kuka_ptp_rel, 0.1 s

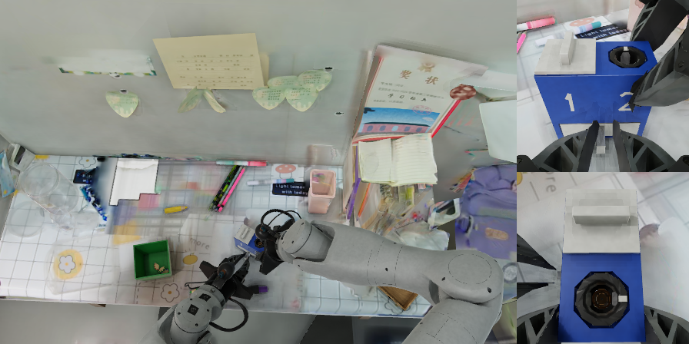R joints -13 -47 -23 -107 77 36 -9, 373 -18 58, 21 41 -89, 89 -46 -1, 44. L joints 113 -64 -59 -117 -15 26 10, 344 26 54, 73 -40 -55, -48 -88 0, 16. Camera 66 -32 1227, 41 2 -91, 4 -100 -1

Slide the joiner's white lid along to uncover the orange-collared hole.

R: PTP_REL {A1 0.02, A2 0.03, A3 0.00, A4 -0.04, A5 0.06, A6 0.01, A7 -0.05}
R: GRIP(29.8)
L: PTP_REL {A1 -0.16, A2 0.59, A3 -0.25, A4 -0.96, A5 -0.11, A6 0.88, A7 -0.45}
L: GRIP(15.6)
